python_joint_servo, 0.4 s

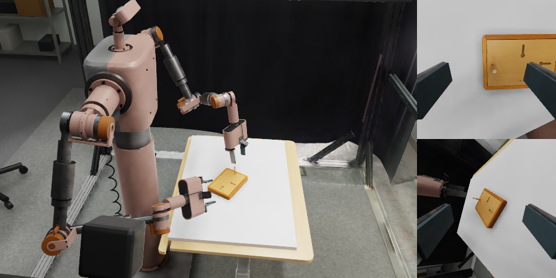R joints 85 -62 -99 -104 81 48 -1, 364 -200 144, 52 76 -39, 21 -56 -81, 78. L joints -116 -97 144 -95 -14 103 -30, 464 82 115, 16 -15 -98, -49 -87 5, 78. Camera 474 -1312 1164, -9 82 -56, 99 11 0
right.servo_j([1.479, -1.084, -1.726, -1.820, 1.412, 0.834, -0.017])
right.gripper.move(0.078)
left.servo_j([-2.019, -1.700, 2.517, -1.662, -0.253, 1.804, -0.528])
left.gripper.move(0.078)

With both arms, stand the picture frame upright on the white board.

right.servo_j([1.479, -1.084, -1.726, -1.819, 1.412, 0.835, -0.019])
left.servo_j([-1.980, -1.702, 2.554, -1.616, -0.212, 1.741, -0.548])
left.gripper.move(0.046)
